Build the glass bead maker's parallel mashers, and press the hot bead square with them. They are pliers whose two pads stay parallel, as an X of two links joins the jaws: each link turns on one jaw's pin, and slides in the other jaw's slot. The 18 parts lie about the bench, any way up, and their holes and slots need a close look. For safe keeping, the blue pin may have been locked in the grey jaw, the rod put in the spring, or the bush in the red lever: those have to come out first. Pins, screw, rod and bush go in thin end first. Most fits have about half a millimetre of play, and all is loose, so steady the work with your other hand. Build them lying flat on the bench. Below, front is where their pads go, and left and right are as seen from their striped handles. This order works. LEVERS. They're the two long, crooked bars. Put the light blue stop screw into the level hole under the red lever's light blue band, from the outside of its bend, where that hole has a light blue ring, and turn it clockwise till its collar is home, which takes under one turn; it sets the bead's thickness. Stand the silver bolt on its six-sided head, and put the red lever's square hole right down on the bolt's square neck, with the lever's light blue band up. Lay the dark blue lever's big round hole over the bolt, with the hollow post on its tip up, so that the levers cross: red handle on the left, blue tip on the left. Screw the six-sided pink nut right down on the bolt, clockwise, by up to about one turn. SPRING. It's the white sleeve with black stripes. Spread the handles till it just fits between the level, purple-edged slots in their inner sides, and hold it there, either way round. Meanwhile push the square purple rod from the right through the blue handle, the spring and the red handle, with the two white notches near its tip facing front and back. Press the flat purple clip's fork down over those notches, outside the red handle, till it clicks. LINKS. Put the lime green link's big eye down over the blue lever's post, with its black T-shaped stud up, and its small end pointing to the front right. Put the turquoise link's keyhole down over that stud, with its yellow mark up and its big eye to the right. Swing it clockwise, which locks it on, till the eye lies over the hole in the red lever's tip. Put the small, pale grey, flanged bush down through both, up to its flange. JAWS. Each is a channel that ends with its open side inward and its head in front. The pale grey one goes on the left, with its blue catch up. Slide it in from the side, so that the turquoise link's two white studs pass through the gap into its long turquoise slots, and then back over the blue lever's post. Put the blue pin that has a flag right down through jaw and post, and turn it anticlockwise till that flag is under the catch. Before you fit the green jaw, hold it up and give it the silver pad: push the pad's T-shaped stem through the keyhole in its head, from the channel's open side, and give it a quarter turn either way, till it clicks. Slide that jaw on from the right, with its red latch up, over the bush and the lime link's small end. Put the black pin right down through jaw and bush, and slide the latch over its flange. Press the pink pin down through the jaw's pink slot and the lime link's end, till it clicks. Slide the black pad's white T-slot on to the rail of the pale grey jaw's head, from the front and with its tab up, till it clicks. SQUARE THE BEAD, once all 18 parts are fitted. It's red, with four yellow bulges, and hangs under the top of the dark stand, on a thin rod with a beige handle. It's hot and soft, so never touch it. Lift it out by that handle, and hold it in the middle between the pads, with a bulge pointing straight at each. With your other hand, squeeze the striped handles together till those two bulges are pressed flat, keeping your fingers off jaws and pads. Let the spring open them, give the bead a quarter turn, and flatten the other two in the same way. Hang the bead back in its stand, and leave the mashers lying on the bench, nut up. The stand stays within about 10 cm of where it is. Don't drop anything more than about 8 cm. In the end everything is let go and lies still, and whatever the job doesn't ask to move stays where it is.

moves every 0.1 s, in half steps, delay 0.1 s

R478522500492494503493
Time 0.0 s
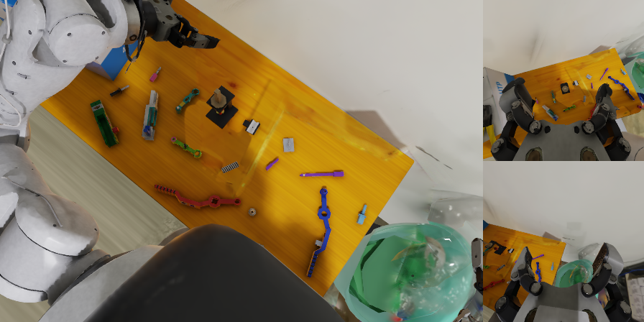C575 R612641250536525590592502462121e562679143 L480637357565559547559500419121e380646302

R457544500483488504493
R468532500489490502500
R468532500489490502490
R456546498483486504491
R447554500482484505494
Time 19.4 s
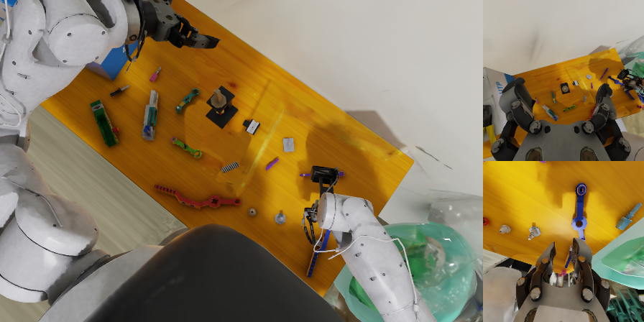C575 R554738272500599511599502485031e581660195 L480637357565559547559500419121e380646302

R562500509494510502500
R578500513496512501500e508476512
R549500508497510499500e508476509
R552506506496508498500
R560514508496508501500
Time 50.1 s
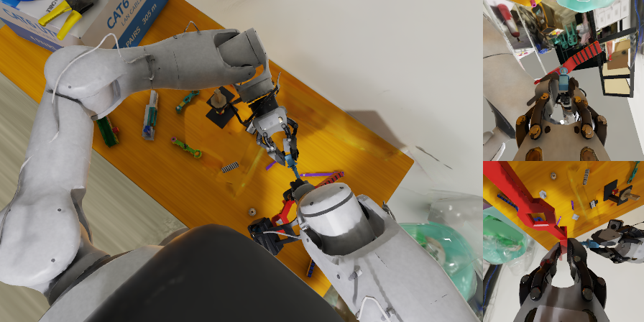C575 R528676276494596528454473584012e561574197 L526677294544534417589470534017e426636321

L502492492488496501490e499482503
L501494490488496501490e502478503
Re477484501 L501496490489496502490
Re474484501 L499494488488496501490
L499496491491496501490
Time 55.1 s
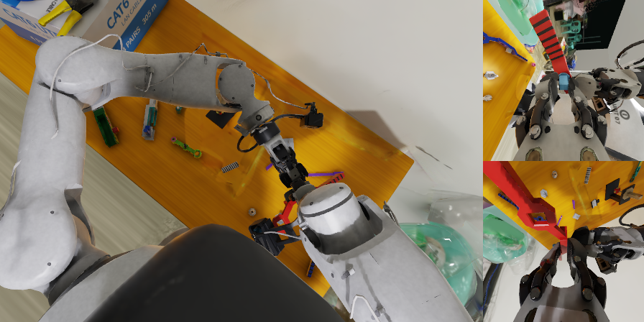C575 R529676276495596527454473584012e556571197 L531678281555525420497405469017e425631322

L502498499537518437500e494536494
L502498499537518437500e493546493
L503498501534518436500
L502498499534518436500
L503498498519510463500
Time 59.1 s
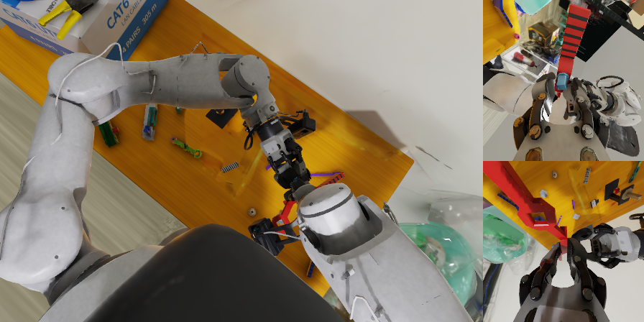C575 R529676276495596528454473584012e556571197 L531678282549525416553416506027e425641321

L500498500499500498488
L501500497500500500488
L502500499500500500490
L500500500500500500491
L500500500500500500494
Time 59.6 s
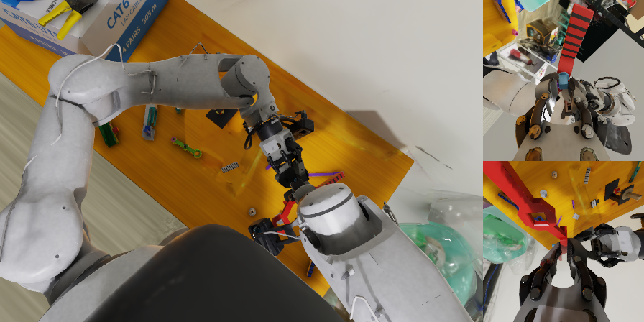C575 R529676276495596528454473584012e556571197 L531677282549524416555417508017e425642320

L500500500500500500494
L500500500500500500504
hold
hold
hold
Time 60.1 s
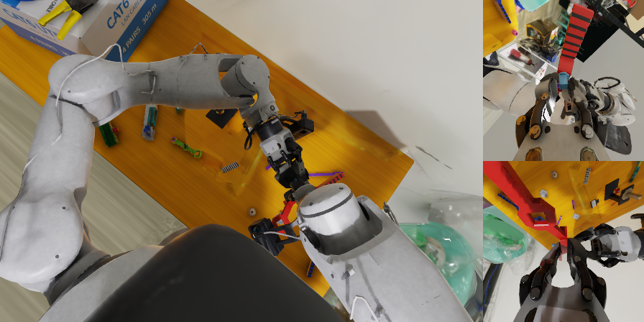C575 R529676276495596528454473584012e556571197 L531677282549524416555417508017e425642320

L500500500507502488508
L502500499514506474500
L499500498516508470500
L499500498517508472500
L499500498517508472500
L501500497516508470500
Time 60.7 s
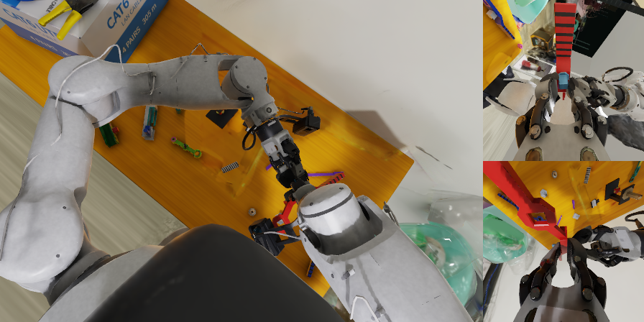C575 R529676276495596528454473584012e556571197 L531678281550524417534406494017e425643320

L501500497516508470500
L500500500517508472500
L500500500517508472500
L502500499517508472500
L502500499516508470500
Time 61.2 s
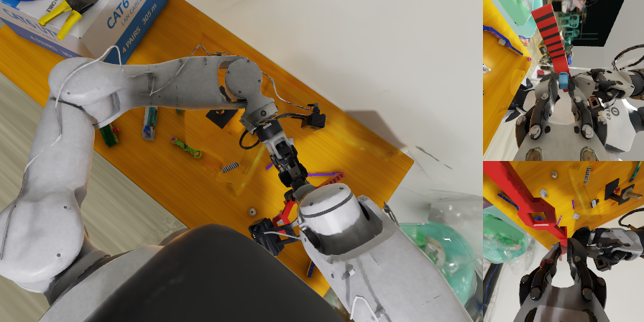C575 R529676276495596528454473584012e556571197 L531678281550524416507403477017e424644320

L502500499516508470500
L501500497509504484500
hold
Le501510497
Le501510497
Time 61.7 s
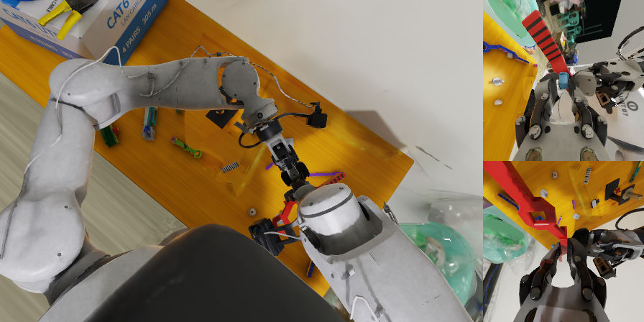C575 R529676276495596527454473584012e556571197 L531678281550523417491406468018e424644320

hold
hold
hold
L499500498500502500514
L501500497
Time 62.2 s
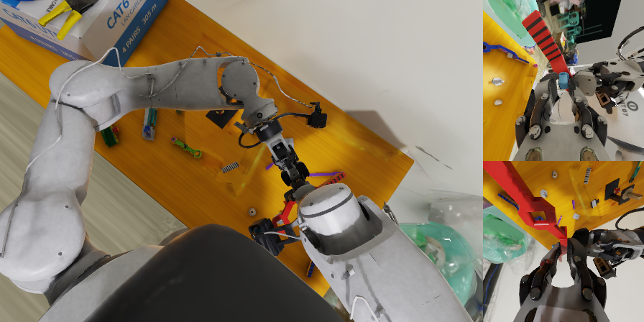C575 R529676276495596528454473584012e556571197 L531678281550523416491406468020e424645319

L501500502500500500514
L501500504500500500506
Re487492502 L487496521
Re482490502 L478490536502498499500
R504500499 L480488531507488486500
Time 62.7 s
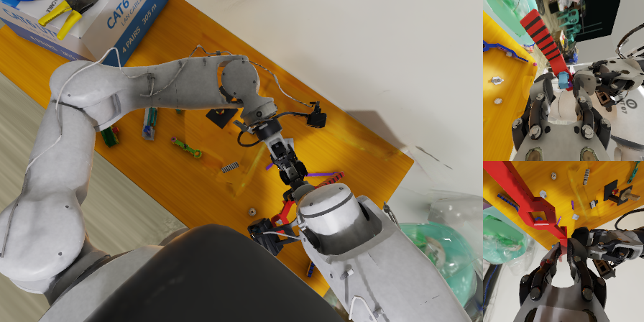C575 R528676276494596528453473584012e555571197 L529678283549523416490406469036e423645319

L481486515511482473500
L479490497510482472500
L481494493510482472500
L482496491509482470500
L482498491509480470500
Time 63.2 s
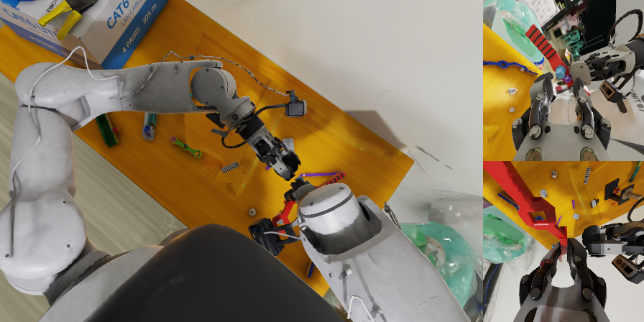C575 R529676276495596528454473584012e554570197 L526675286567517428474414456036e408644317

Re485492503 L482502491510480472500
Re484492501 L481504489510482472500
L482508491508482473500
L481510493508480473500
L481512493510480472496
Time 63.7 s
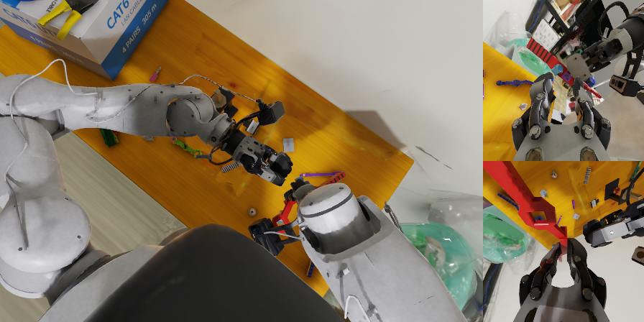C575 R529676276495596528453473584012e553569197 L523675285582502443462428442036e397647312

L482514491508482473500e471532471
L483516492508480473500e476536471
L484518494507480471500
L484524491507480471500
L486528493508480473500
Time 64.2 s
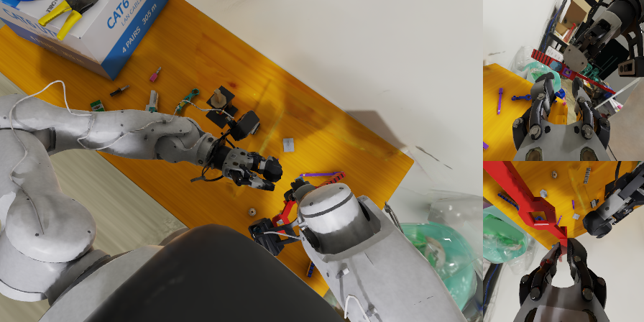C575 R529676276495596528454473584012e552569197 L519678283589483458456447427032e391654306

L486530493508480473500
Re488494501 L485530496508480473500
R498504501493510512490e497502509 L491522497504488485500
R497506502486520522490 L497512499
R496508505483522526490
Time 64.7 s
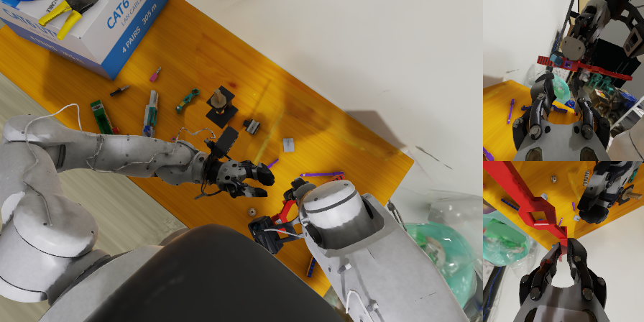C575 R528676276490596524459474587012e552569198 L516684282589468469458461418032e391663300

R496508505485522524490
R496508505485524524490
R496508505485524527490
R496508505485524527490
R498510504483524526490e503512519
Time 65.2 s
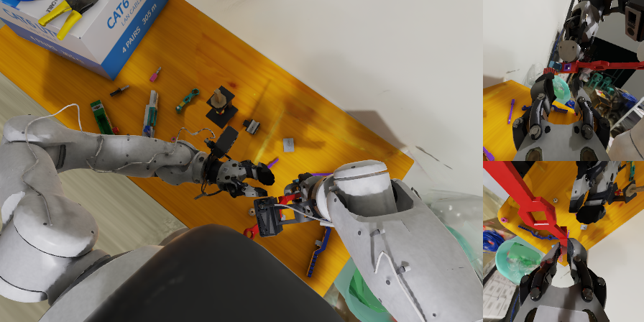C575 R527678277472595514484481597012e556574202 L516684282589467469458461418032e391663300

R496508505483524526490e500512522
R498510504485524524490
R496510505485522524490
R497508502483522526490
R496508505483524526490
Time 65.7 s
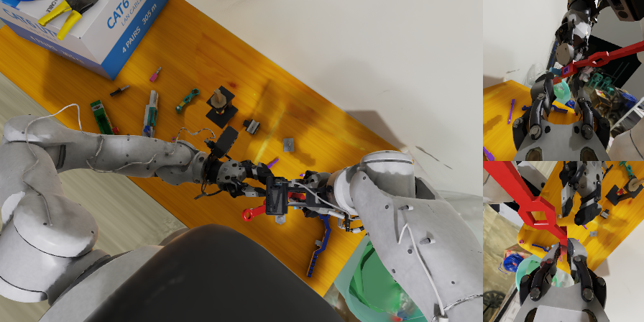C575 R525680277453588508508495600012e558578207 L516684282589467469458461418032e391663300

R496508505483524526490
R496510505485524524490
R498510504485524524490
R497508502483524526490
R497508502485524527490
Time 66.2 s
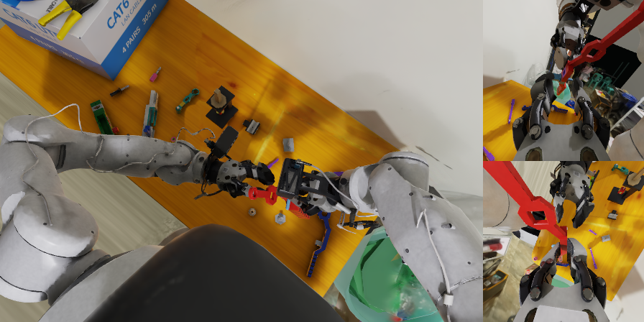C575 R524681278436576509529514595012e562584210 L516684282589467469458461418032e391663300

R498510504483524526490
R498510504483524526490e532534500
R496510505485522524490
R493504504485524527490
R492498506492514520490
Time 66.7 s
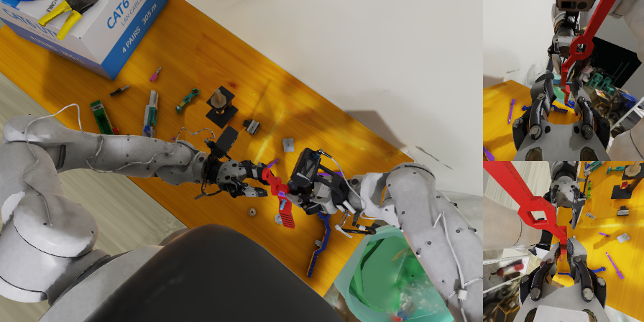C575 R523684279422562514543535583012e571593210 L516684282589468469458461418032e391663300

R496500501499502506490e513516494
R497496502
hold
hold
hold
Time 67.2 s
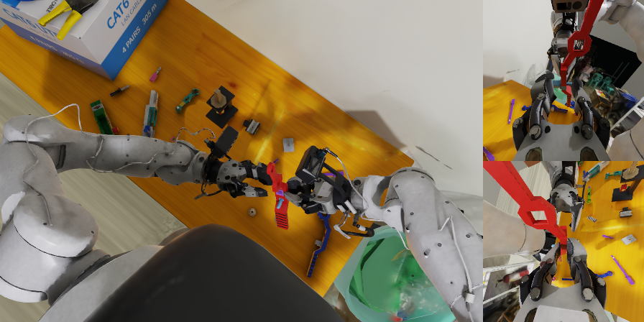C575 R522683279420558515544539581012e575597208 L516684282589468469458461418032e391663300

L508496497500500500492
L516494494500500500492
L516490494499500498495
L512492497
L512492497
L512492497
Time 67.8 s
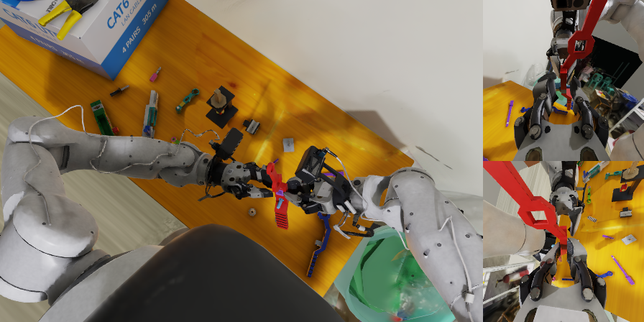C575 R522683279420558515544539581012e575597208 L518683281590468469458461418025e392664300

L512492497
L511492498
L506494498500500500476
L503494501500500500476
L501496502500500500488
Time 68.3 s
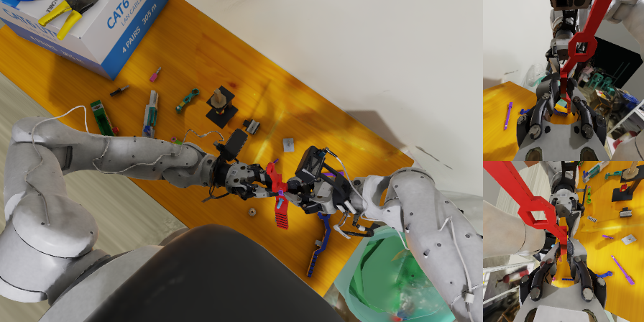C575 R522684279420558516544539581012e575597208 L521683280590468469458461418013e393665300

L501496502502500499489
L501496502502500499489
L501496502
L500496500
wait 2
R500502500500500500514
R500502500500500500505
R511492498500500500508
R522482497
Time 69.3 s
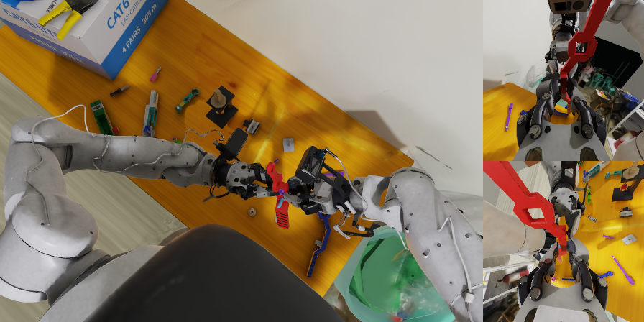C575 R522684279420558515543539581019e575597207 L521682280589468469458462418012e393665300

R535498495495512496500 L499520496493492514490
R542518491488520489500 L502536489487486528490
R538542482481522482500e507494478 L497542478485486532490
R534552482479526480500e511504481 L497540478485486532490
R527552482480526485505 L500540478483486533490
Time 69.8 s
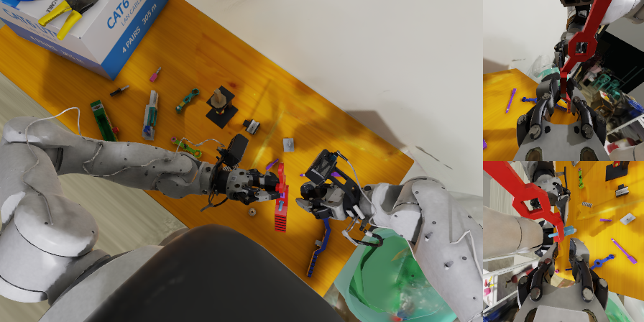C575 R531689276429568519558542570021e579599201 L522688279597483481475450417012e390663299

R530554480479526483505 L500538478484486530490
R532556479478526481505 L499536477484486530490
R529556478478524481500e499502503 L497540478485486532490
R530556480479524480500e502508506 L499538477485486532490
R527554482479526483500 L499538477484484530490
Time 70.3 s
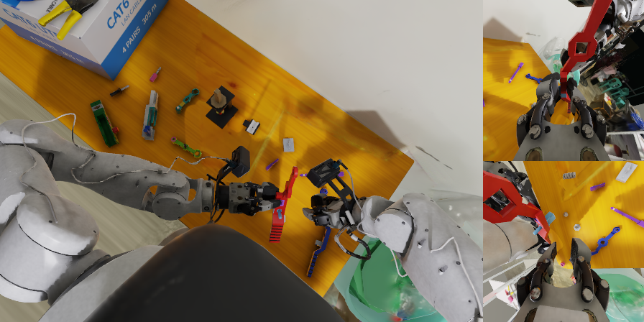C575 R539703272446582520579541545027e579598202 L522699276599511497504436423012e387663297

R527556479479524483500 L501534473484486530490
R529558478478524481500 L501536473482486531490
R529558478478526481505 L503534476484486530490
R529556478478524481505e498522523 L503534476486486529490
R529558478478524481505e500528522 L503532479486484529490e524544472
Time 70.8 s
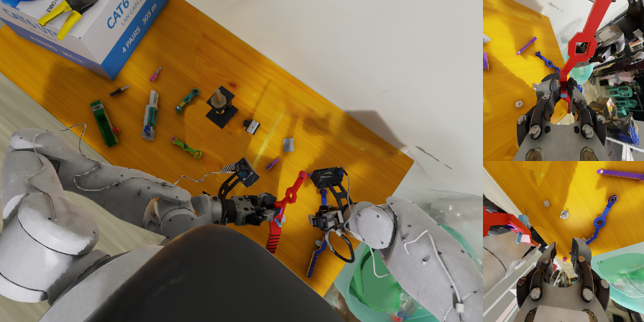C575 R546717267465593513593532518030e577600207 L522709272592539508535433435012e391669294

R525556483479526483500 L504532478483484528490e531548467
R525556483479524483500 L504534478483484528490
R530558480481524482500 L503534479484486530490
R532558479479526480500 L504534481484486530490
R529558478478526481500 L497540495488484529490
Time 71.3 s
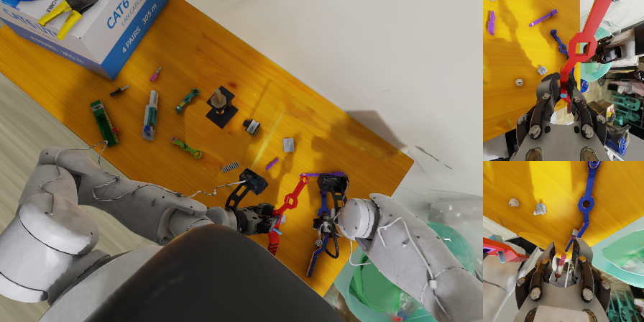C575 R553731262484599501598517490033e575607215 L521719267575565513562439451012e401679290

R515534487486514490500e497532517 L506520491493490519490
R518534488488514489500e500536514 L498530497497488528490e632426618
R525546488484524484500 L494544499495484539490e636438587
R524556482479524483500 L494550494491482544490e632454556
R525556481479524483500 L496552493490480546490e621468530
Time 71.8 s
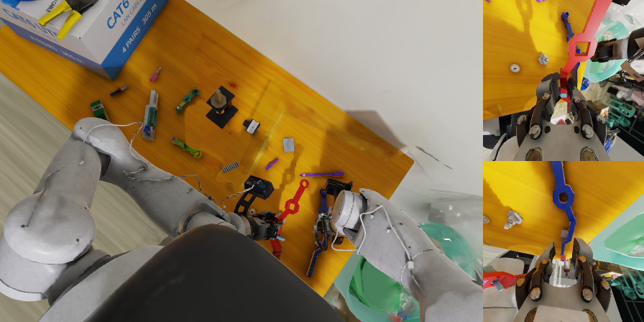C575 R559742258496599488596500470033e573616221 L522725263561578512576445465012e420673302

R517534489488514489500 L499550491490480546490e608482510
R507512496 L505542489490482538490e589492493
L508536487490484531490
R504500499 L506536487487484531490
L507520493492490517490e547478502
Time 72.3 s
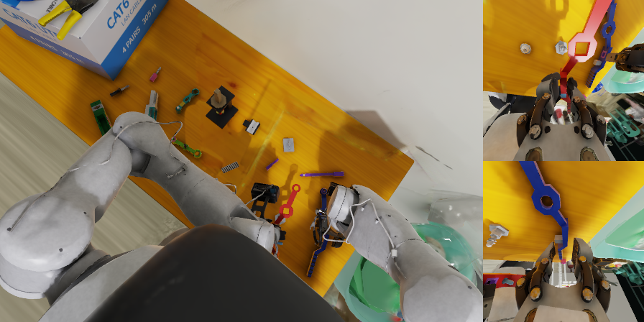C575 R561748256501598481593492463033e570622225 L521736259528596509595473484012e441670304

L507518496496492515490e550466510
L501524494495492521490
L503524493493490519490
L502514496495494511490e532472505
L503510498496496508490e536462510
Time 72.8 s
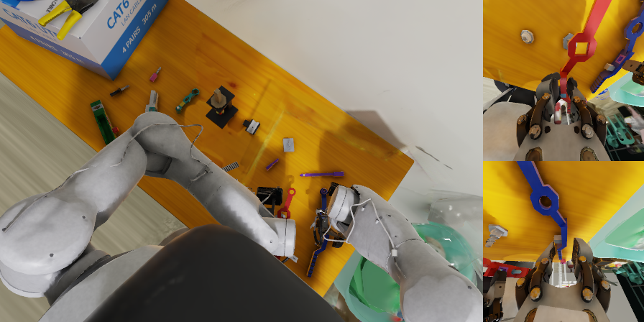C575 R562748256501598480593492463033e570622225 L521742257512599503599488494012e452666303

L501510502499496510490
L499514498498496511490
L499514496497496509490e531474499
L499514496495494511490e536464503
L501510502498496508490
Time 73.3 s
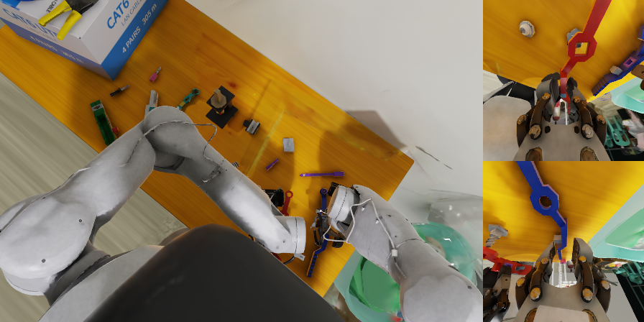C575 R562748256501598480593492463033e570622225 L521744255504600500600496498012e459660303

L501508502499498506490
L499506498e516484499
Le513484501
hold
hold
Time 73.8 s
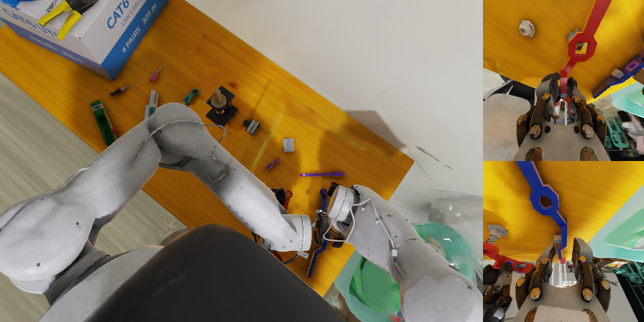C575 R562748256501598480593492463033e570622225 L522745256501600499600499500012e463656303

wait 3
L498512497500498500506
L501524497
L498530497e514494493
L499528498e518486495
L502516506
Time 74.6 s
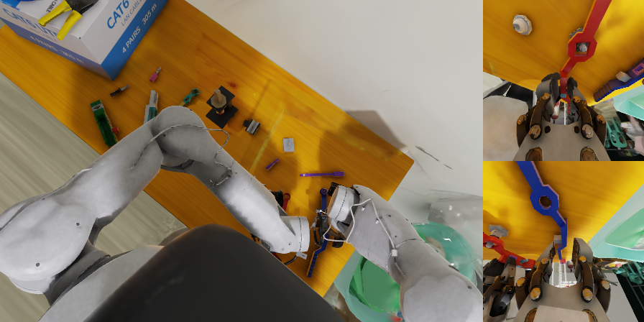C575 R562748256501598480593492463033e570622225 L521750254500600498600500501012e465656302

L502510506
L501508502
L500510500e516482499
L499514498e518480498
L500512507
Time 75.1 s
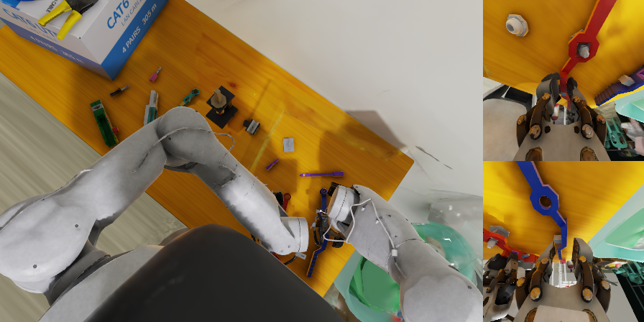C575 R562748256501598480593492463033e570622225 L522753254500600498600500501012e467655301

L502512506
L501512504
L498514501e512490497
L498510501e512488497
L498504504
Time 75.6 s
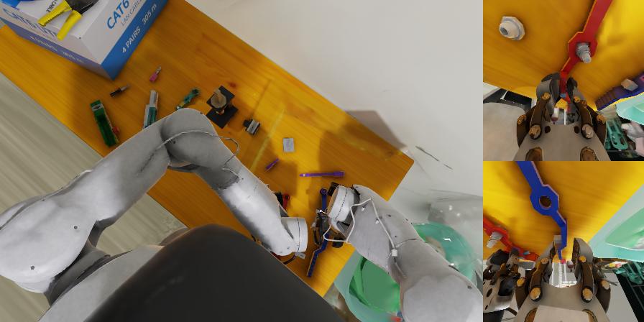C575 R562748256501598480593492463033e570622225 L522756254501600498600499501012e469653300

L498502504
L498502504
L498502504
L498504504
L498502504
L498502504
L498502504
L498502504
L498502504
L498502504
L498502504
L498502504500500500514
L498502504
L499500503500500500512
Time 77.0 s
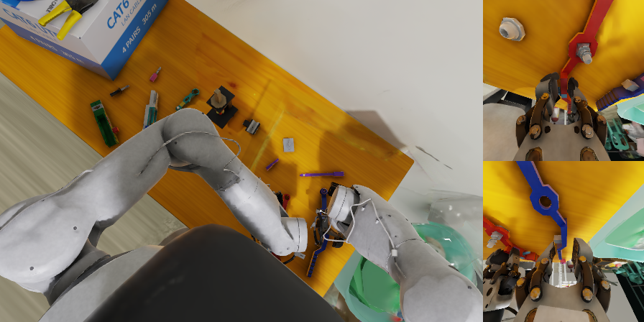C575 R562748256501598480593492463033e570622225 L522756255500600499600500500020e470652300

L502496499500500500505e511484498
L502488499e513478501
L503482501
L502482499
L502484499
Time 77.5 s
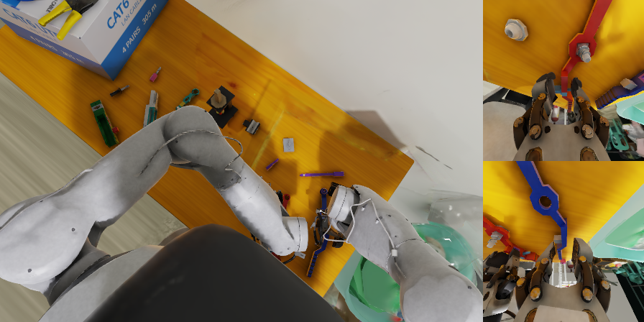C575 R562748256501598480593492463033e570622225 L521754255500600499600500500028e471649301

L503484501
L503484501
L504486499e508478502
L503488498e510478501
L502494499
